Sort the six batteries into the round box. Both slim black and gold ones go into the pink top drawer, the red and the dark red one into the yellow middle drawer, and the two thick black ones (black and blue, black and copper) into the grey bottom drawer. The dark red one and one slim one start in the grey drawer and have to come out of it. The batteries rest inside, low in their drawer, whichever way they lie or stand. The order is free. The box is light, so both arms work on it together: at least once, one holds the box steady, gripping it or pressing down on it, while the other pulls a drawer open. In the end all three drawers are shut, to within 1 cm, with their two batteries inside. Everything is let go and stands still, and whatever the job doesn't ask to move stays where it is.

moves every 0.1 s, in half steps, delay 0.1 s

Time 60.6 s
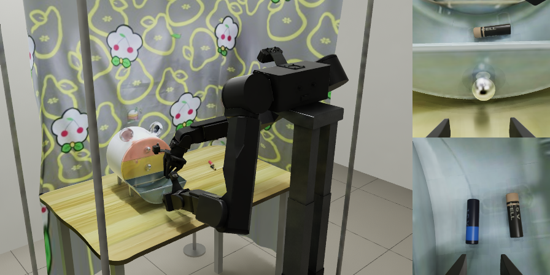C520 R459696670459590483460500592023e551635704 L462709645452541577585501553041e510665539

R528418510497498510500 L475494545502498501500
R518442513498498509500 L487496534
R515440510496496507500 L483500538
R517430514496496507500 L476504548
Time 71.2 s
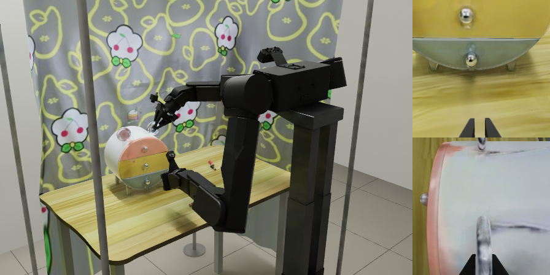C520 R444656702439571465448499586009e548608716 L459691653451537579585499553007e509666543

R505516488 L495490488
R505516488 L495490488
R505516488 L495494491
R506516490 L498496496
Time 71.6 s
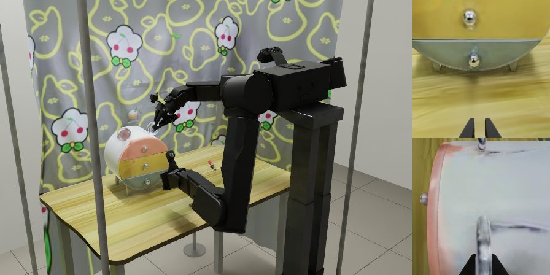C520 R444656702439571465448499586009e548608716 L458690652451537579585500553007e509666542

R505516488
R505516488
R505516488
R505516488
R505516488
R505516488
R505516488
R505514491 L487498515500502500526
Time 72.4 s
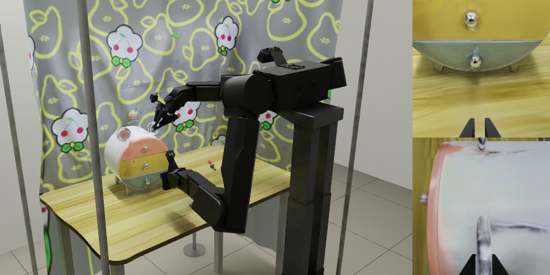C520 R444656702439571465448499586009e548608716 L458690651451537579585500553007e508666542

R504510493 L477496530500502500526
R504510493 L459488552502502501515
R502506491 L448484568
R502506494 L456486562
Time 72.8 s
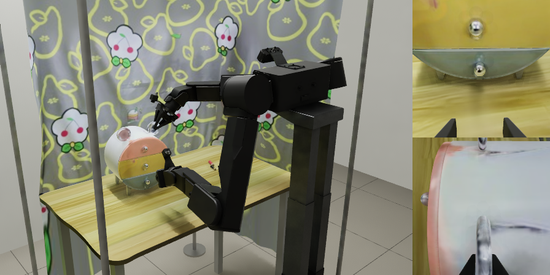C520 R444656702440571464448499585009e548608716 L453688656450537579585501553032e505667545

R502508494 L469496555
R502508494 L479502550
R502508494 L477498549
R501506496 L484494547
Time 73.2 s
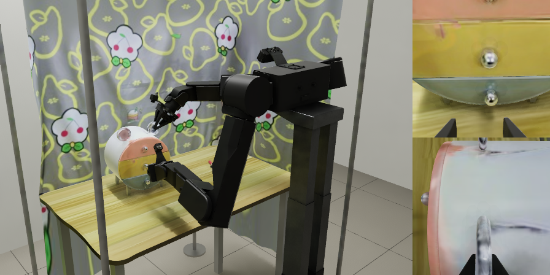C520 R444656702440571464448499585009e548608716 L444686663449536578585503553032e498668553

R502506494 L492498540503504497500
R502506494 L501502533504504495500
R502508494 L500500528
R502508494 L500498531
